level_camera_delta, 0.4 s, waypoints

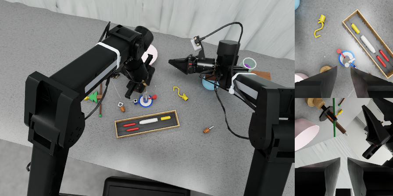R 99 583 365, -95 19 26, -31 -70 -64, 12. L 5 619 282, 26 96 -10, -46 3 -89, 27. Camera 743, 2 93 36, 100 -2 0

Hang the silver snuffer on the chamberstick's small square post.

R500500500500500500501 L494504498498498504499
